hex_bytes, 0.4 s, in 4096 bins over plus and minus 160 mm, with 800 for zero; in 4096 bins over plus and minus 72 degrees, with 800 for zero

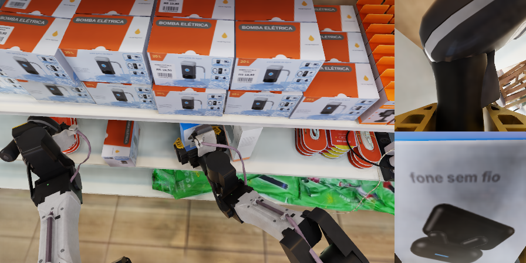R -7 675 349, -39 20 90, 92 0 40, 94. L -451 581 296, -79 25 56, -4 89 -45, 34. Camera 756, 0 88 47, 100 0 0

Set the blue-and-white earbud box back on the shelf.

8008087B98018078020038047FC82880B826779FFF
